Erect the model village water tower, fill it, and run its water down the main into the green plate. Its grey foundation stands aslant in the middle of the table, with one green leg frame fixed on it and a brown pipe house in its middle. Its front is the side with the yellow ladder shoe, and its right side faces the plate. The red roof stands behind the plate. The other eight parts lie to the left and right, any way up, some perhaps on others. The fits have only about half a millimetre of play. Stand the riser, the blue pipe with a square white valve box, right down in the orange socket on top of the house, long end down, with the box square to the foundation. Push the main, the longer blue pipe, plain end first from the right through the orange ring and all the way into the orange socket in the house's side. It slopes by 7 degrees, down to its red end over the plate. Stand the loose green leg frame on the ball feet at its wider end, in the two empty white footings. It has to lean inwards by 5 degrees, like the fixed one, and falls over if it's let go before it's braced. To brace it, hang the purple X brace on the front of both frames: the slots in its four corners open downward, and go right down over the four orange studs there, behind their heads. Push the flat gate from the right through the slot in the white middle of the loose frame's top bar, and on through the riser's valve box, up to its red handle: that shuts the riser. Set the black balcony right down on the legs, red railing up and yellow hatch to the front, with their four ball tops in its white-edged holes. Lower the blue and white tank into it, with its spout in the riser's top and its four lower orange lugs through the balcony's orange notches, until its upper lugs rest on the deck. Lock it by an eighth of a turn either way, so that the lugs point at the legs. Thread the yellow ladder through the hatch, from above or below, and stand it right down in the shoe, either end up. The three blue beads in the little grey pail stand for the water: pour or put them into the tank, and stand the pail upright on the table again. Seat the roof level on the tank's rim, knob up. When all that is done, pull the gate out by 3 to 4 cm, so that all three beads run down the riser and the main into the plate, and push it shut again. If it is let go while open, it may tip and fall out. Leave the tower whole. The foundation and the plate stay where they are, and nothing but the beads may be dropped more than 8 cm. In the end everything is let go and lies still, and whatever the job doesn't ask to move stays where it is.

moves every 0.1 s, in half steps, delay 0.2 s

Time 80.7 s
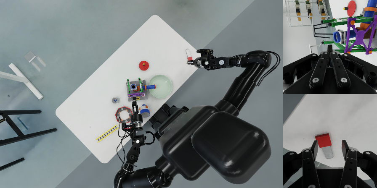C584 R597780343489592538401494487049e641672307 L488733266489535593494407535000e474708147

R504530516503488494500 Le516516496
R499526506
R498514502
R500506498
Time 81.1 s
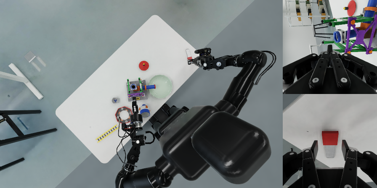C584 R599785347491591540403500477049e639675308 L488733266489535593494407535000e476709147

hold
hold
hold
hold
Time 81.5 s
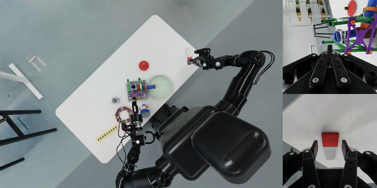C584 R599786347491591540403500477049e638676309 L488733266489535593494406535000e476709147

hold
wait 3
R498508502
R496514502500498502500
R496514502
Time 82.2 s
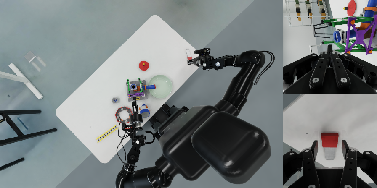C584 R598786347490591540403500477049e638676309 L488733266489535593494406535000e476710146

R500512504
R499514506
R498512504
R498510504
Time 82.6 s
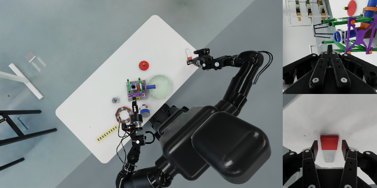C584 R598789348489591540403499476049e637678309 L488733266489535593494406535000e476710146

R498510504
R498508502500500500460
R498504500500500500460
R500500502500500500462
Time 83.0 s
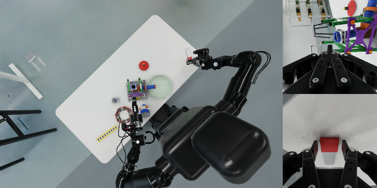C584 R598791348489591540403499476044e636680309 L488733266489535593494406535000e476710146

R500500500500500500465
R500500500500500500465
R500500500500500500465
hold
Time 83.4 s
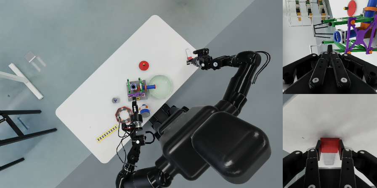C584 R598791348489591540403499476036e636679309 L488733266489535593494406535000e476710147

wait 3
R500488500 L503496510502498498500
R500476500 L504492518504498496500
R485460493500494502490 L499506534502498500500
R469452487498488502490 L492524545498500504500
R439452468496474504490 L492530557
R417454454497464508490 L490530563
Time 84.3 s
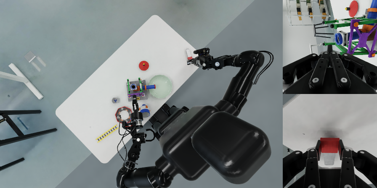C584 R595785346487592538404499472036e638676309 L488735271488535593493406535000e477713152

R403452433495454509490 L495528555e515528547
R400448426493448507490 L498524540
R397444420493440507490 L500520522
R399440418493438507490 L499516508
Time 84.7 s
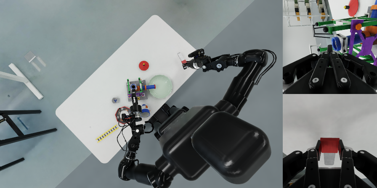C584 R581777335475592530415494448036e638672309 L486741280488535593494407535000e478717160

R399440418496434504490 L500508502
R397438420498430502490 L500504500
R395438418504430502490
R392436422511430505490
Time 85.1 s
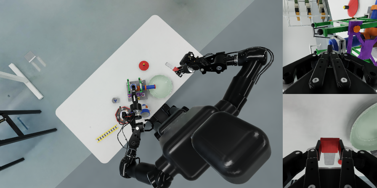C584 R562766317464593511447489416036e635670310 L486743282488535593494406535000e480719162

R397442420511436507490
R404446423511444507490
R419458430509456505490
R425466435507464505490
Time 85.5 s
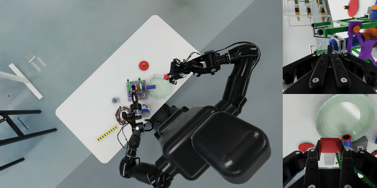C584 R544755301461592498491494401036e623670315 L486743282488535593494406534000e480719162

R437480456504480504490
R441490476502490502490e436488502
R457496492e450482501
R470496497
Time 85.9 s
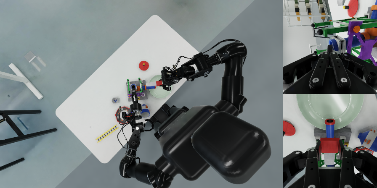C584 R529750290459591493512498401036e609670317 L486743282488535593494406534000e480719162

R486498499
R494498499
hold
hold
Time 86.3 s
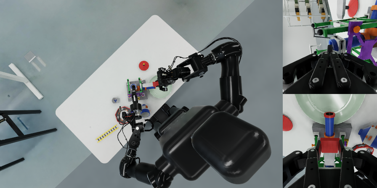C584 R526750289459591493513498401036e603669317 L486743282488535593494406534000e480719162

L502502500
L506502501
L508502501
L508504501
L508504499
L508504499
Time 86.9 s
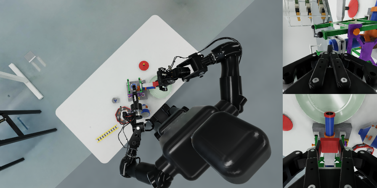C584 R525750289459591493513498401036e603669317 L488743283488535593494406534000e480719162

L504504500
L502504498
hold
hold
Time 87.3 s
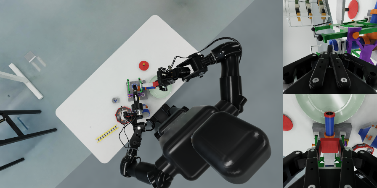C584 R525750289459591493513498401036e603669317 L489743283488534593494406534000e480720163

hold
R498502500
R498502498502502500490
R496502496
R493502495
R490500497e486480497
R490500499e484476498
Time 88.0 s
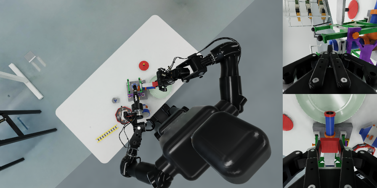C584 R524750289459591494512499401036e602668317 L489743283488534593494406534000e480720163

R490500501
R492500501
R490500499
R488502497
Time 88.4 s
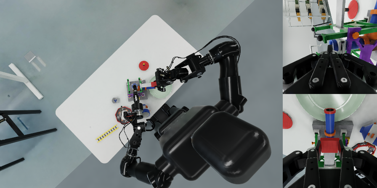C584 R522750289459591495512499401036e599666317 L489743283488534593494406534000e480720163

R488500499
R488500499e483484496
R486500499e481482496
R488500501
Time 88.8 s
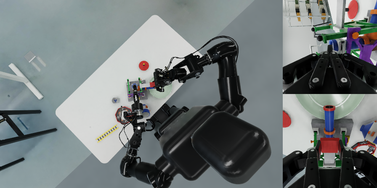C584 R520750288459591494512499401036e597666316 L489743283488534593494406534000e480720163

R488500499
R486502499
R488502499
R488500499
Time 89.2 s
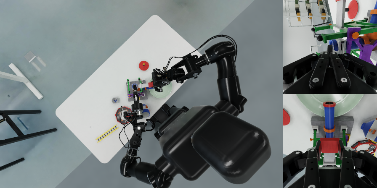C584 R517750288459591494512499401036e593665315 L489743283488534593494406534000e480720163

R488500499
R488500499e485488495
R488500497e485486493
R486500499
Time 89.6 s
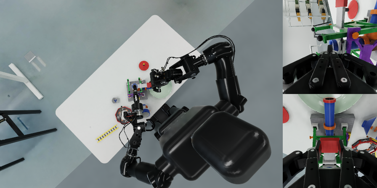C584 R515750288459591494512499401036e591664315 L489743283488534593494406534000e480720163

R488500499
R488500499
R486500497498498502490
R488500497
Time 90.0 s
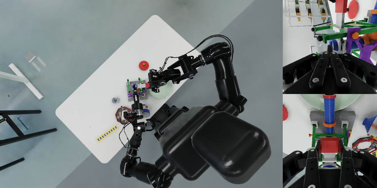C584 R512750287459591494512499401036e588663314 L489743283488534593494406534000e480720162

R488500497
R486500497e483492494
R488502497e483490492
R488500497
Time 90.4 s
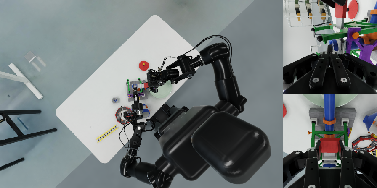C584 R509750287458591493513498401036e586664313 L489743283488534593494406534000e480720162

R486500497
R488500497
R492500497
R494500499
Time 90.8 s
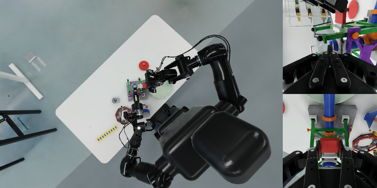C584 R507750287458591494513499401036e584663312 L489743283488534593494406534000e480720162

R494500499
R494500499
R494500497
R494500497
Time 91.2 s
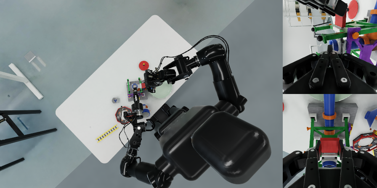C584 R506750287458591494513499401036e582663312 L489743283488534593494406534000e480720162

R494500497
R500500500
hold
hold
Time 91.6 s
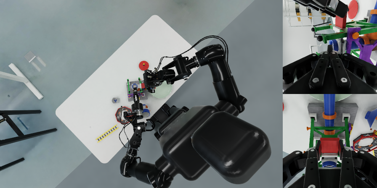C584 R505750287459591494513499401036e582663312 L489743283488534593494406534000e480720162

hold
hold
R500500500500500500520 L500492496
R500500500500500498520 L501482492
R500500500500500498517 L501470470
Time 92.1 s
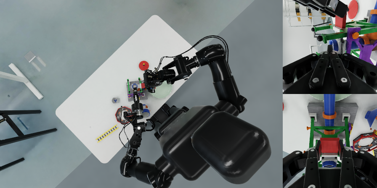C584 R505750287459591493513499401036e582663312 L489744283488535593494406534000e480720162

L503462451500500502500
R506490499 L488490425488512521500
R510480501 L473514410480524538500
R520460514500504500500 L447544397469534553540
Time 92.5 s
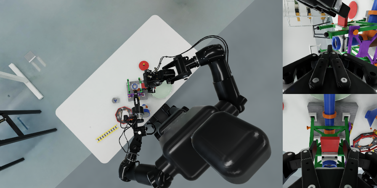C584 R506749286459591493513498401054e583662312 L490739274490537592500407537000e477713155

R526446523500506500500 L437556392464544562540
R530450561500522500500e549456505 L429560391460552560538
R534462595498536500500e555464505 L427560391459558554518
R541468625496548502500 L425566397454552547506
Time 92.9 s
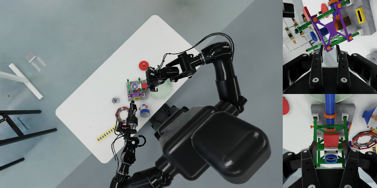C584 R510741291459591494506497400054e590657313 L481750253501556583547427550040e469696143

R545464632492554505500 L426574401448544539500
R552460636491556507500 L428570423448534539500
R556456633489556511500 L424568439452528543500
R561454629489558515500 L436556464462528540500
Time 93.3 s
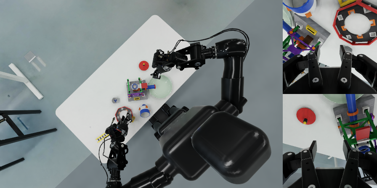C584 R517735312457590503476492403054e601653314 L469764234505580559578459548046e466684141

R565454626488558517500 L443550476468526537500
R568454616488556521500 L459542496480520524500
R569454610488554523500 L477540508487514513500
R567462592490548521500 L489528513495506507500
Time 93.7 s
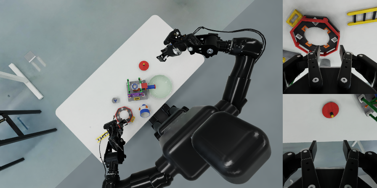C584 R530724340449585516439477424054e618653313 L455778224488593534593498538046e463687149

R562468580490542519500 L497520514
R552478559491532515500 L499508510
R545482550493526513500 L503502506
R531490531495518509500 L503498506
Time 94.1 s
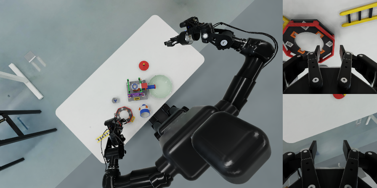C584 R541717356444578526424463446054e629653310 L453783226486594531593502536046e463691153

R522494524497512506500 L503498506
R511498511498506504500 L502498504
R507500505 L500498504
L500498502
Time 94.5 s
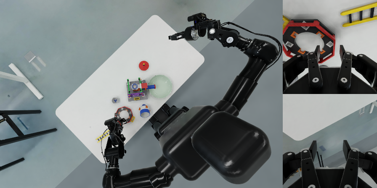C584 R546715361442576529422458454054e633654309 L453783226486594531593502535046e463691153

hold
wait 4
L501506506
L499514512
L499522514
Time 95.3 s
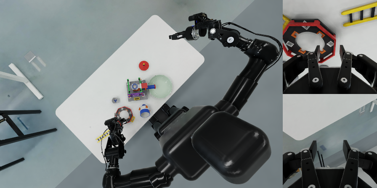C584 R546715361442576529422458455054e633654308 L453783226486594532594502535046e463692154

L501524510
L501520506
L500516504
L500516504
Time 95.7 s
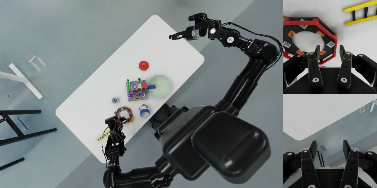C584 R546715361442576529422458455054e633654308 L453786229486594532594502535046e463694156

L500518504
L500516502
L502514502
L502514502
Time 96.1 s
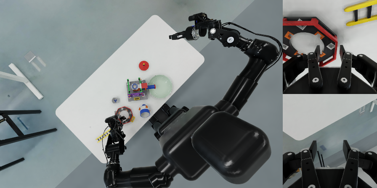C584 R546715361442576529422458455054e633654308 L452789230486594532594502535046e463696157

L502510500500500500460
L502506498500500500460
L504504496498500498466
L504504496498500498472
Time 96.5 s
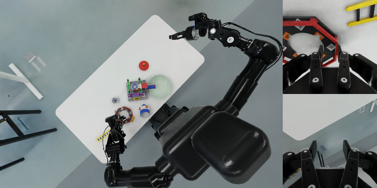C584 R546715361442576529422458455054e633654308 L452790230486594532594502535031e463696158

L504504496498500498472
L504504496498500500472
L502504498
L502504496
L502504496
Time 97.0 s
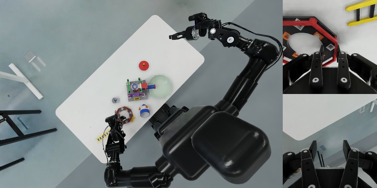C584 R546715361442576529422458455054e633654308 L452790230486594532594502535029e463696158

L502504496
L502504496
L502504496
L502504496
L502504496
R495502486496496502489 L502494498
R491506475492494505489 L500482500
R483506455489490511493 L500458502502502500490
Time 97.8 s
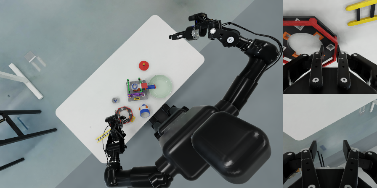C584 R546715361441576529422457454052e633654308 L453790230486594532594502535029e463696158

R476506438485486516500 L496436504506504499490
R465506415482480520500 L501414508510508499490
R458508398482476520500 L505398512512514501490
R452514382482474518500 L520384522514522501490
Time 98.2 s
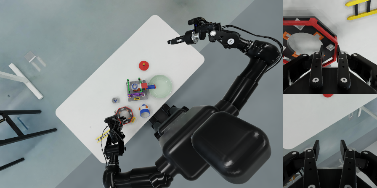C584 R542716350433572517430446453044e635655308 L454782231488593534594500533029e462691155

R449516372483472516500 L531376527514526501490
R445520369485472514500 L540374536515532507490
R442522365485472512500 L544376542517536510490
R444518363481474514500 L549386547519536512490e498444496
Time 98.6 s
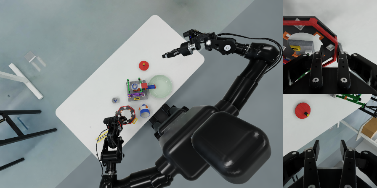C584 R531718324422562493449431449044e634657309 L461757236496589545599498514029e461679150

R446512363480474516500 L547396546521534514490e498450498
R452504360476476522500e464538522 L541408546521528512490
R454498358473476527500e462550522 L536422543519522506490
R462502361471480527500 L530442535512516503490
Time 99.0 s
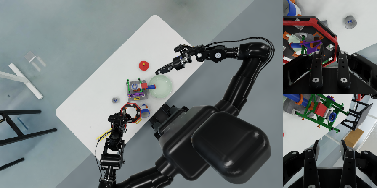C584 R520720297418549471468418452044e627662313 L471737244501582557599505490029e461671149

R467504367475482529500 L523454530508512501490
R474504380480484524500 L518468522506508499490
R479502394486486520500 L512476517504506500490e497480510
R474502422491490515500 L505488508e499480506
